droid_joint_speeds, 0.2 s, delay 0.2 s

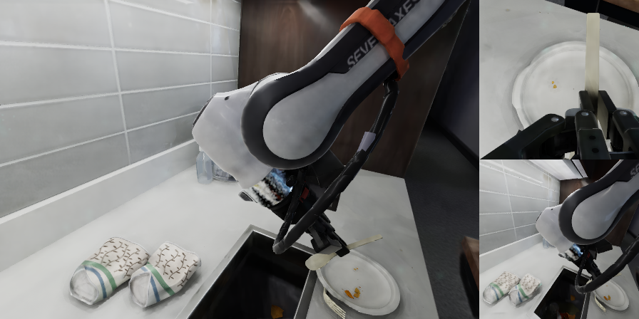R joints 6 32 15 -107 -12 91 0, 399 115 89, -65 -35 -67, -47 88 0, 11. Camera 395 498 399, 47 -79 -40, -85 -53 5

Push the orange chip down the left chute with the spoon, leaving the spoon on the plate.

[-0.11, -0.59, 0.00, -0.89, 0.09, 1.00, -0.12, 1.00]
